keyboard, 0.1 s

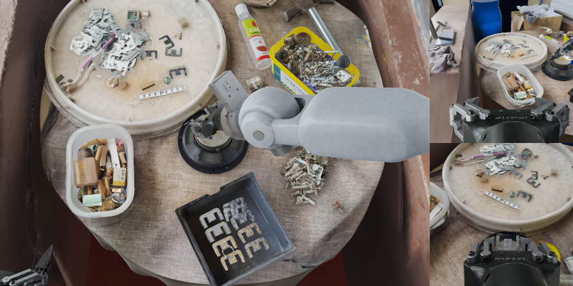R -31 958 461, -39 82 41, 73 1 68, 49. L -319 829 174, 15 57 81, 98 1 -19, 102. Camera 1024, 0 92 39, 100 0 0

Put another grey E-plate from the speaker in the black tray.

R> x16
